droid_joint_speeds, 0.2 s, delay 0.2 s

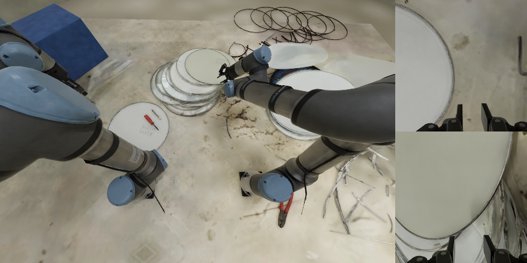R joints -71 -112 -106 -22 107 70, 667 -159 158, 36 43 -83, -62 -56 -55, 37. L joints -45 -102 -92 -76 90 -105, 494 638 236, 0 0 -100, 50 86 0, 25. Camera 65 21 772, 34 -3 -94, -2 -100 2

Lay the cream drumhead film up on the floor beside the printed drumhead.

[-0.55, -0.61, 0.37, 0.43, 0.77, -0.36, 0.59, 0.00, 0.00, 0.00, 0.00, 0.00, 0.00, 0.70]
